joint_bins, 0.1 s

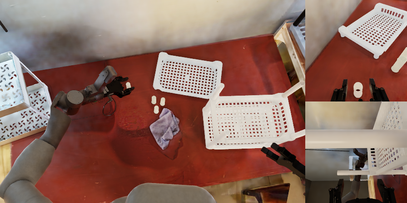R joints -77 42 52 -103 101 58 63, 215 -367 226, 64 76 0, 0 0 -100, 69. L joints -33 43 50 -80 -35 14 -35, 528 109 56, 43 -75 -50, -87 -50 1, 44. Camera 106 21 1084, 31 -1 -95, -4 -100 0

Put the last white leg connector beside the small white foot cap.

128 128 128 128 128 128 128 253 128 125 129 132 129 126 128 131
